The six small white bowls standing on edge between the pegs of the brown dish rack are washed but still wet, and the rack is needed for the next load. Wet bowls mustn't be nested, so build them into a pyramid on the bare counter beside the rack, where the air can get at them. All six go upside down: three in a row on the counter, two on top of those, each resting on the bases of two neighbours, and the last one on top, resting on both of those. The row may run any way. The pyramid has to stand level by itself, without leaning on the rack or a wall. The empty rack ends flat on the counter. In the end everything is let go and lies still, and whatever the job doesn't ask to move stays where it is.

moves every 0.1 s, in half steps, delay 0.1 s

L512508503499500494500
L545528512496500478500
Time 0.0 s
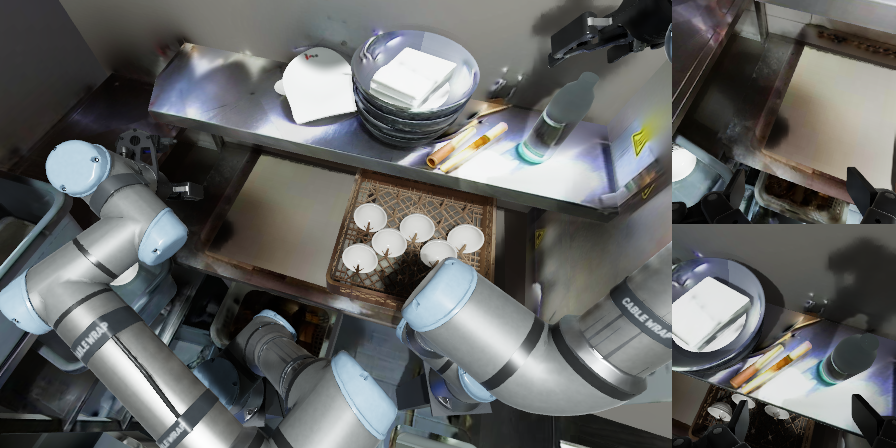C559 R592585372498586551600498507088 L410663362497589546600501506088

L598556520489502452500
L662584525477500424500
L729602520462496396500
L697582513465496412500
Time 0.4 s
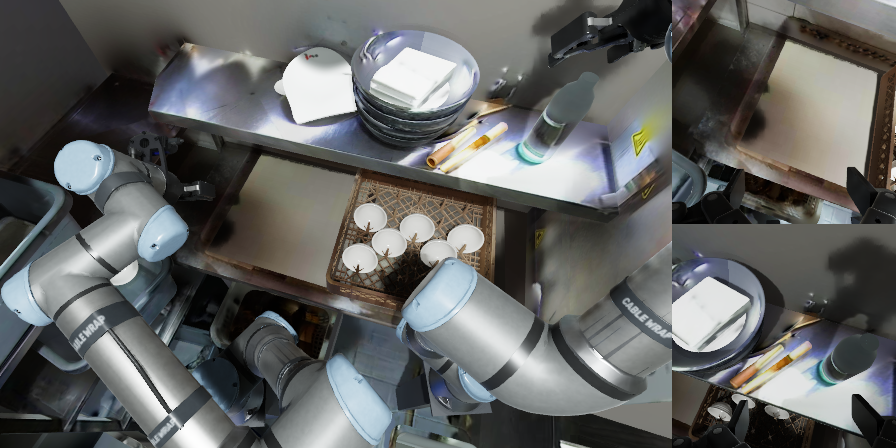C559 R592585372498586551600498507088 L421669364512590543599484506088

L737580496449492398500
L769568474429486388500
L721550475439488409500
L751538454415482399500
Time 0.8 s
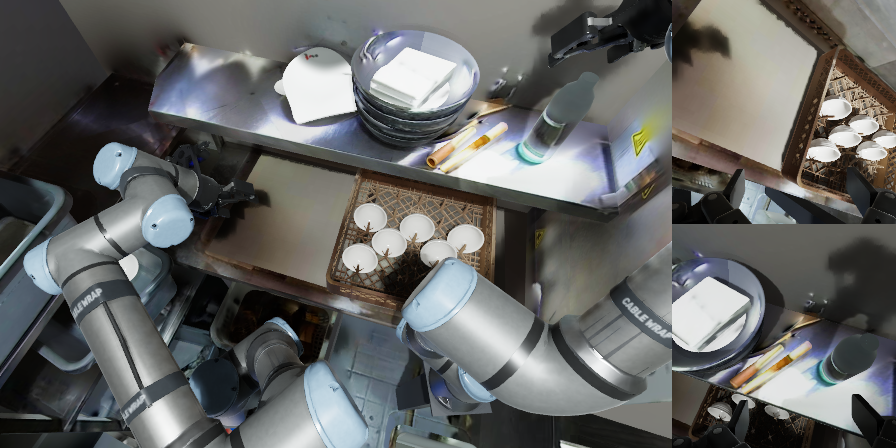C559 R592585372498586551600498507088 L449679365549583527583446515088

L764522437391478397500
L711512446408482417500
L723500434386478419500
L719492430369476425500
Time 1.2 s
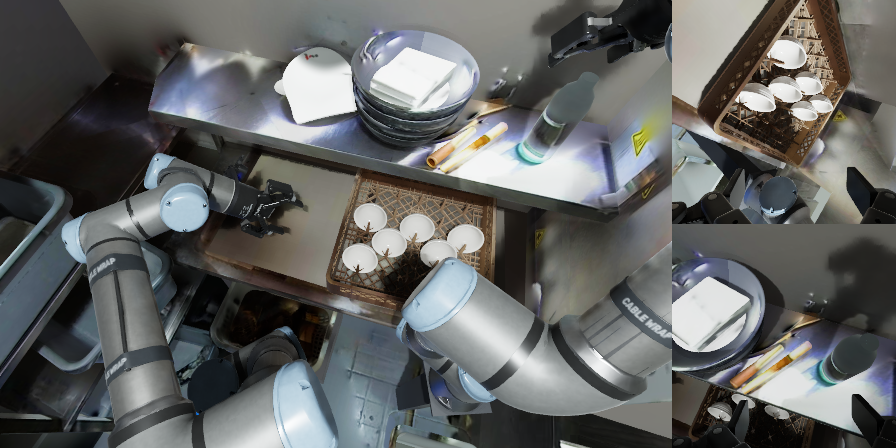C559 R592585372498586551600498507088 L479683359579562504554429545088

L721486424352476431500
L709486428345476439500
L682490436350478454500
L646496449369484467500
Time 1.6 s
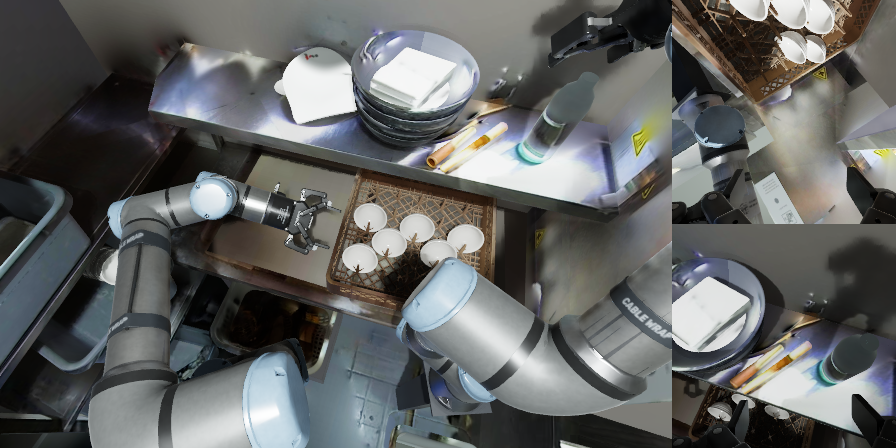C559 R592585372498586551600498507088 L502682351593535487531448580088

L605502464400488481500
L567504477435494489500
L536504487462496494500
L519502493480498496500
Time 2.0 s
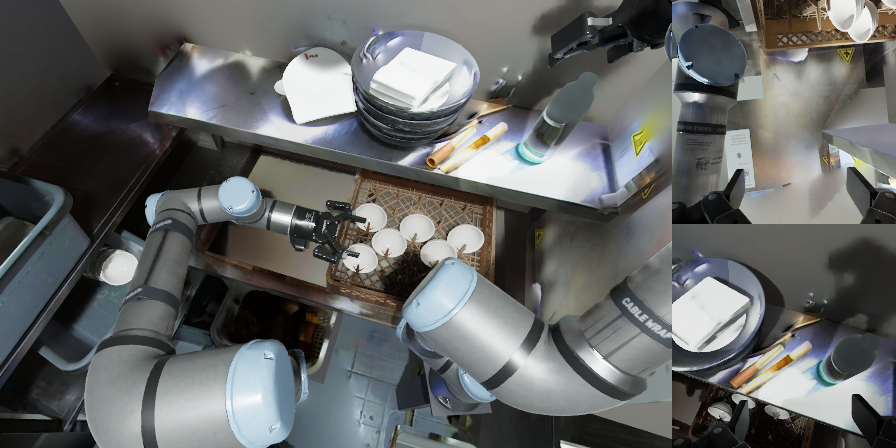C559 R592585372498586551600498507088 L519681345597513480521493598088

L508502498490498498500
L504500500
hold
L503500501496498500500
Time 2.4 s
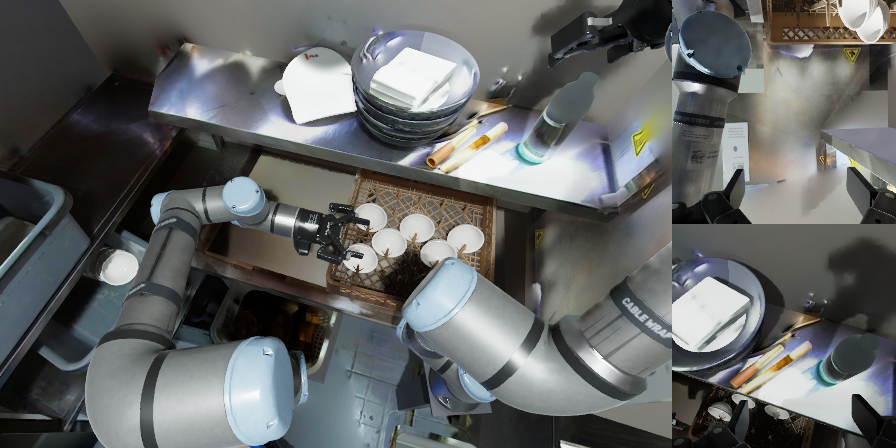C559 R592585372498586551600498507088 L521681344597510480520498598088

L508496507488496499500
L516492515477490498500
L525488526463482496500
L535484537446474494500
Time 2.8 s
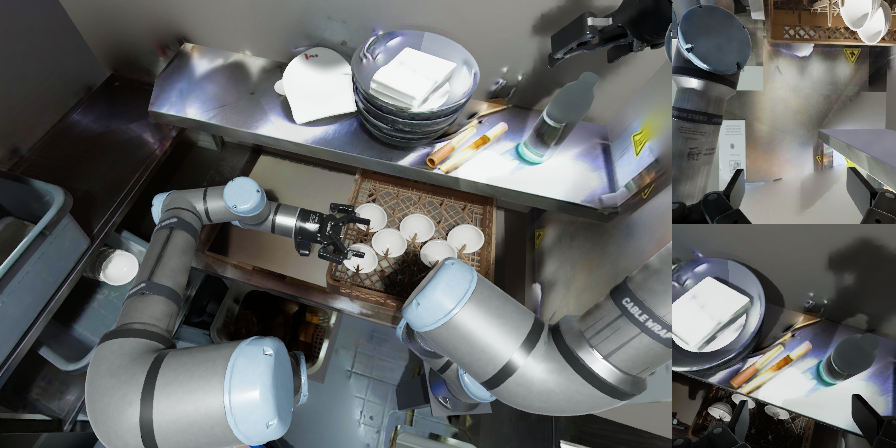C559 R592585372498586551600498507088 L522681345598509482518503598088

L542482551430468493500
L547486562414462492500
L549494572401456492500
L548506583387450491500
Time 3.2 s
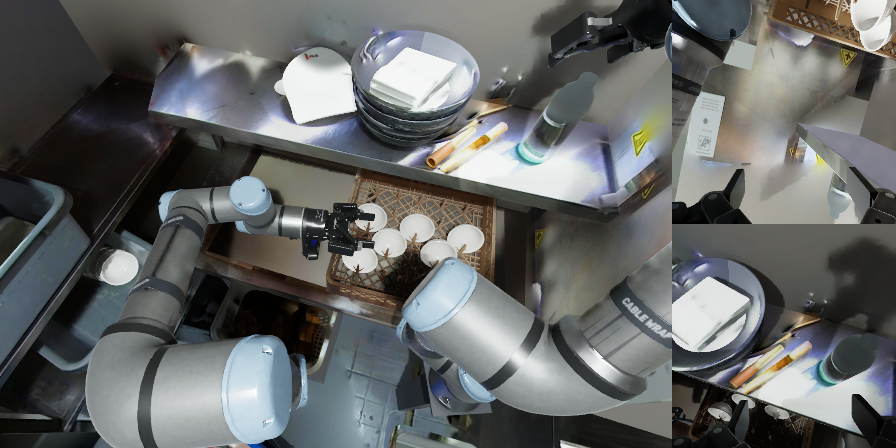C559 R592585372498586551600498507088 L526679350600503492506529596088

L545520591376446490500
L538540595367442490500
L530562596360438489500
L519584593357434488500
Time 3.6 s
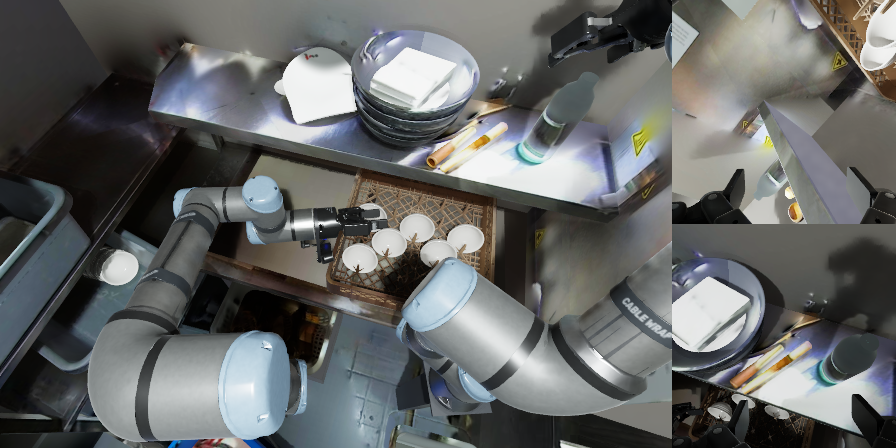C559 R592585372498586551600498507088 L532680361599501514490571569088

L507608585355430489500
L495628573356426491500
L481644558360424493500
L466656540363420496500
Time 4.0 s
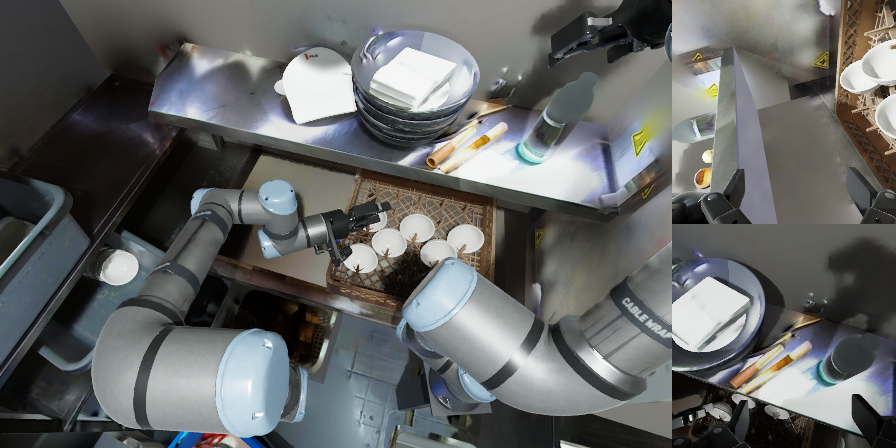C559 R592585372498586551600498507088 L534692371592512538482598512088

L453664522371420499500
L441664506381418501500
L431658490392418505500
L423648477402420509500
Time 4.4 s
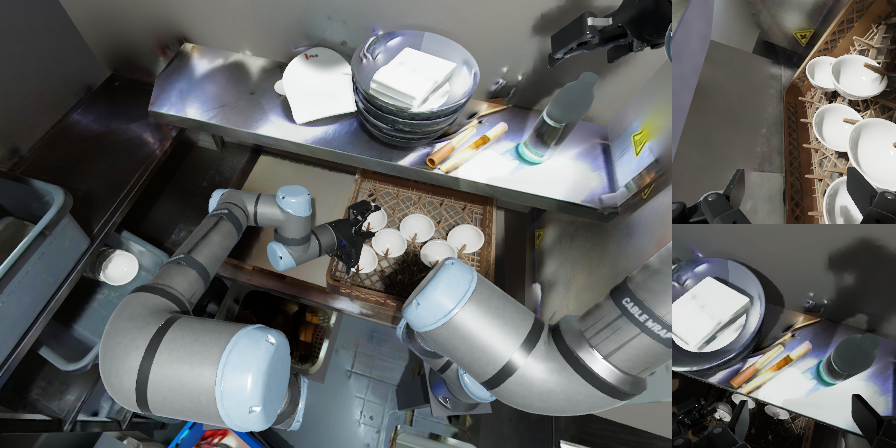C559 R592585372498586551600498507088 L529711375576537553489588454088

L420636467414424510500
L419620461426430513500
L423600459440438513500
L431582462451446512500
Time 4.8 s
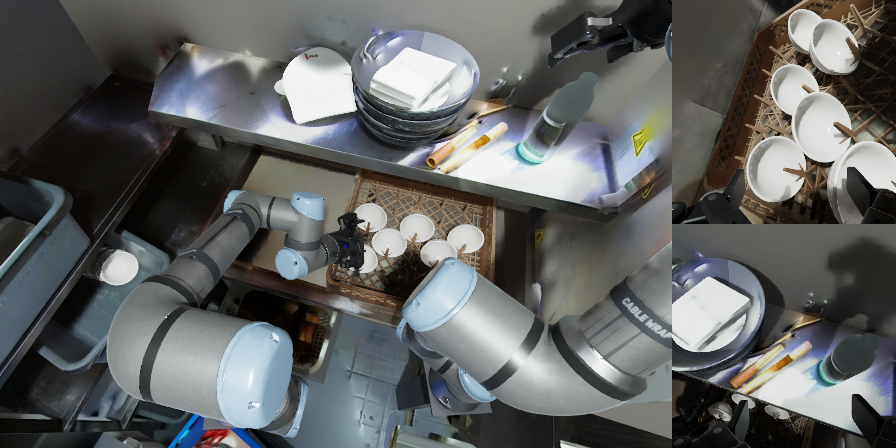C559 R592585372498586551600498507088 L520727372557561556506564423088

L443562467463456511500
L457544474473468508500
L472528482485480505500
L484516490491488504500
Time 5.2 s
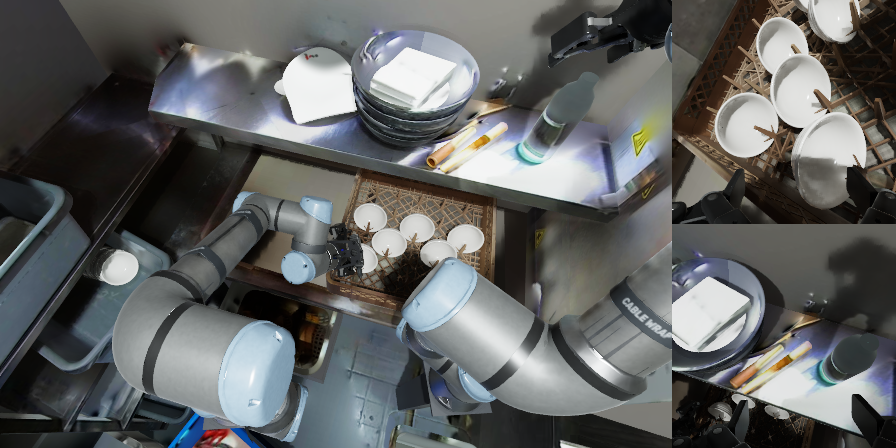C559 R592585372498586551600498507088 L513736368543573554520551416088

L491508495496494502500
L495506498
L497504499
hold
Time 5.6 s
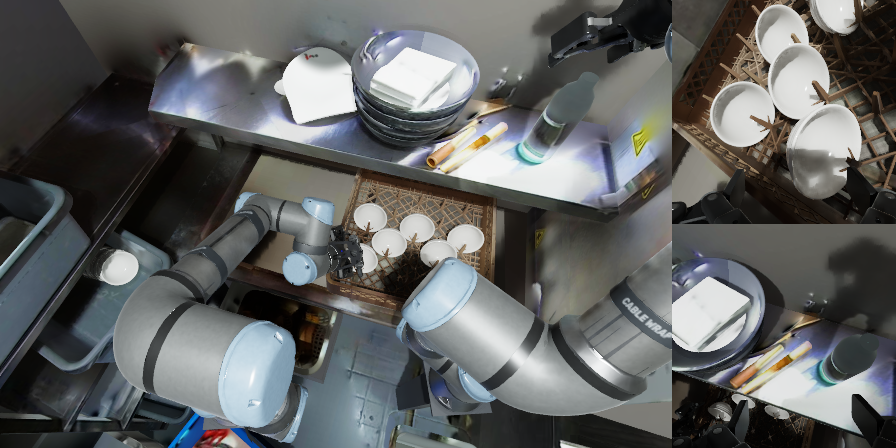C559 R592585372498586551600498507088 L511737367540574553522549416088

hold
hold
L505508506500500500460
L510516511500500500460
L515524517500500500460
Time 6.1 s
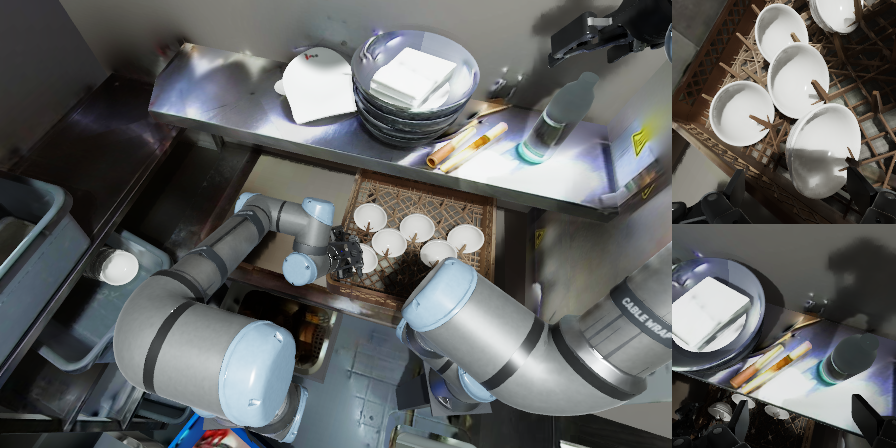C559 R592585372498586551600498507088 L511737367540574553522549415088

L517528523
L518530525500500500460
L519532526500500500460
L519532526500500500470
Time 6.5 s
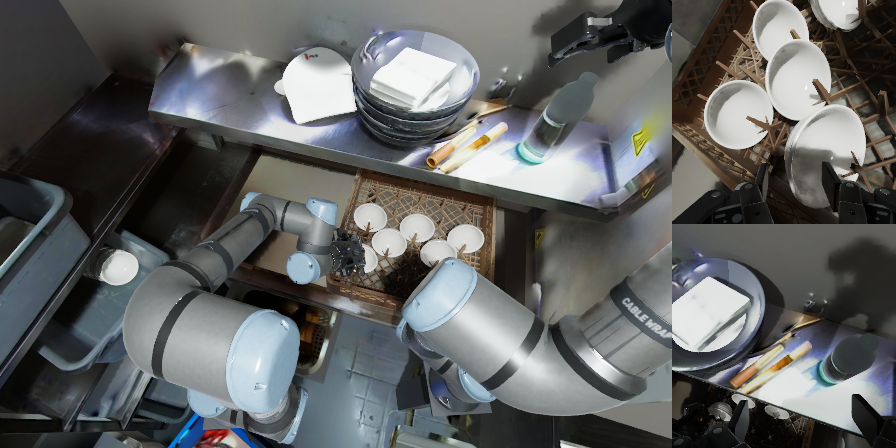C559 R592585372498586551600498507088 L513741369540574553522549415049

L519532526500500500473
L517526521500500500472
L511518515500500500482
L507512510500500500477
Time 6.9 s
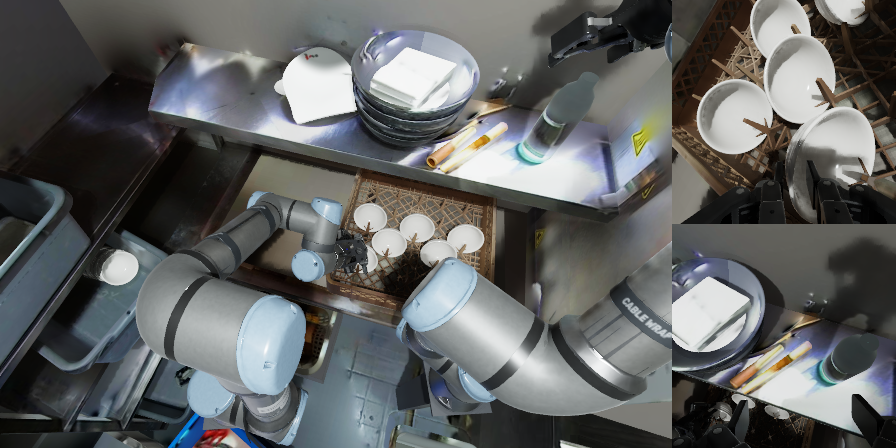C559 R592585372498586551600498507088 L515744372540575553522548415022

L505506506500500500480
L502502504500500500481
L501498502500500500483
L501480502508500498490
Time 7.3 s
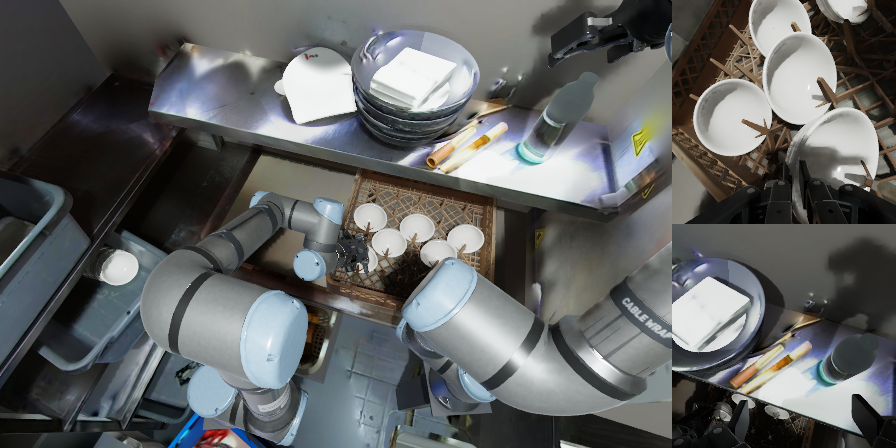C559 R592585372498586551600498507088 L516746373540575553522548415011

L501464497512502497500
L500430496525502492500
L499400494535502490500
L492380493545500492497
